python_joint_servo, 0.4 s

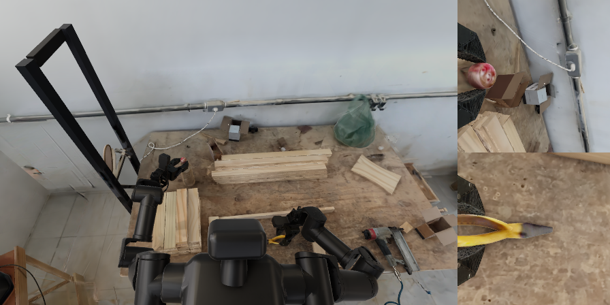R joints -12 -55 39 -103 16 17 72, 307 -263 18, -16 29 -95, 98 18 -11, 42. L joints -24 28 -4 -90 17 39 -27, 671 270 236, 83 -39 -41, -43 -90 -1, 34. Camera -126 15 1308, 63 0 -78, 1 -100 1
right.servo_j([-0.212, -0.967, 0.683, -1.793, 0.273, 0.303, 1.249])
right.gripper.move(0.042)
left.servo_j([-0.424, 0.484, -0.076, -1.573, 0.296, 0.685, -0.466])
left.gripper.move(0.034)

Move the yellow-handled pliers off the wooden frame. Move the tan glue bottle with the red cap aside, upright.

right.servo_j([-0.213, -0.963, 0.685, -1.786, 0.273, 0.296, 1.246])
right.gripper.move(0.000)
left.servo_j([-0.416, 0.477, -0.082, -1.552, 0.293, 0.663, -0.470])
left.gripper.move(0.000)
